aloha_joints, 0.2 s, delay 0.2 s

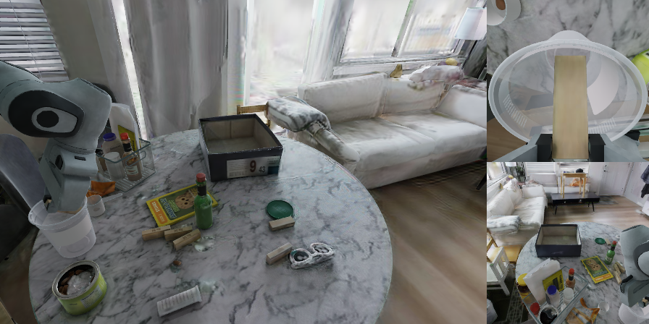R joints 3 1 4 -147 12 114 56, 318 75 158, -55 12 -83, -20 -98 -1, 25. Camera 216 -516 568, 69 46 -56, 57 -82 3
[0.055, 0.016, 0.078, -2.559, 0.207, 1.996, 0.978, 0.32]

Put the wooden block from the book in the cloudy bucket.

[0.059, 0.088, 0.083, -2.565, 0.209, 2.057, 0.964, 0.26]
